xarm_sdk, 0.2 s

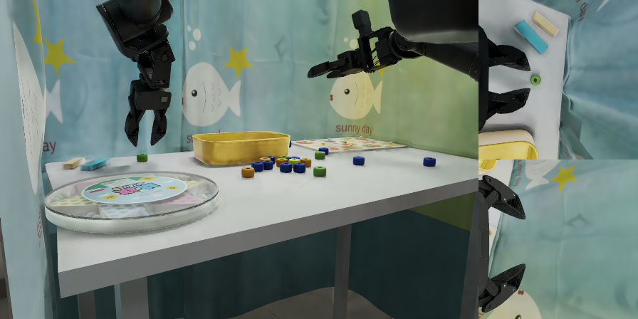R 591 -225 219, 94 15 -29, 16 -99 -1, 92. L 573 350 54, 50 0 -86, 0 -100 0, 37. Camera -363 626 194, 84 -50 -19, -51 -86 0
right.set_servo_cartesian([590.8, -225.2, 218.7, -179.0, -72.9, 8.2])
right.set_gripper_position(850)
left.set_servo_cartesian([573.1, 349.7, 54.0, 179.8, -30.2, 0.3])
left.set_gripper_position(338)

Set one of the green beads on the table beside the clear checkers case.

left.set_servo_cartesian([579.3, 349.1, 49.5, 179.7, -30.1, 0.3])
left.set_gripper_position(343)
